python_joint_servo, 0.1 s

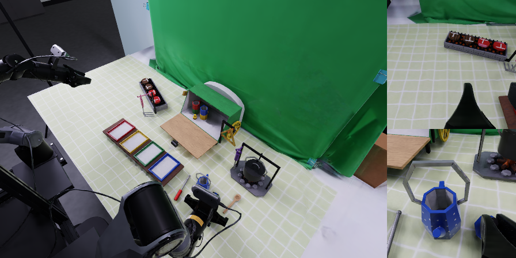R joints -12 115 -22 -29 -63 2, 371 -285 29, 86 24 -45, 27 -96 -1, 9. L joints 27 52 -34 -42 32 53, 275 353 221, 81 3 -58, 3 -100 0, 45. Camera 125 -444 698, 45 48 -75, 74 -68 0
right.servo_j([-0.214, 2.013, -0.383, -0.512, -1.096, 0.035])
right.gripper.move(0.009)
left.servo_j([0.478, 0.913, -0.601, -0.728, 0.554, 0.926])
left.gripper.move(0.045)

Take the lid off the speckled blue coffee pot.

right.servo_j([-0.197, 2.065, -0.397, -0.475, -1.134, -0.001])
right.gripper.move(0.000)
left.gripper.move(0.044)
